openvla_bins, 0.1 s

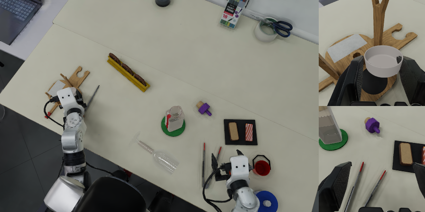R 209 156 819, -13 -64 76, 99 -13 6, 76. L -322 -48 955, -32 -66 68, 94 -32 12, 38. Camera 940, 0 -32 -95

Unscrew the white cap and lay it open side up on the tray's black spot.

128 128 128 128 128 128 239 126 129 129 127 128 126 0
